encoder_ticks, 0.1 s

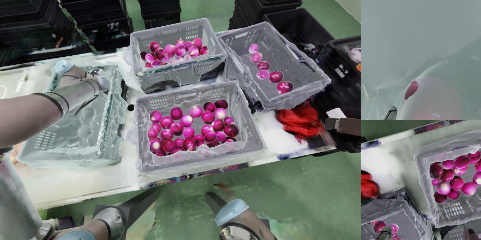R joints 45 -126 111 -93 -70 -41, 374 -365 558, 47 3 -88, 1 100 4, 88. L joints 103 -35 75 -138 -106 53, 749 539 63, 19 -25 -95, 65 76 -7, 76. Camera 256 -14 835, 36 5 -93, 7 -100 -3
2556,615,3308,985,1256,1587,88,3220,1652,2900,482,843,2646,76

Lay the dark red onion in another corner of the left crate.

2556,615,3308,985,1256,1587,88,3217,1655,2900,478,848,2644,88
